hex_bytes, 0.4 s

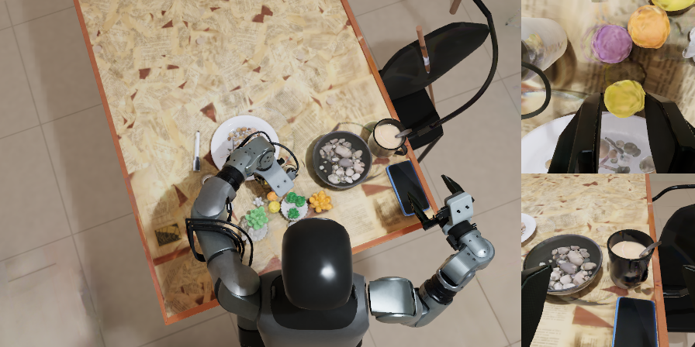R 367 1102 264, -43 27 86, 90 4 43, 82. L 13 1278 332, 9 99 -13, -77 -1 -63, 25. Camera 1311, 0 97 26, 100 0 0

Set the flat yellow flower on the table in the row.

80080080080080080000081C7F8792804805808FFF
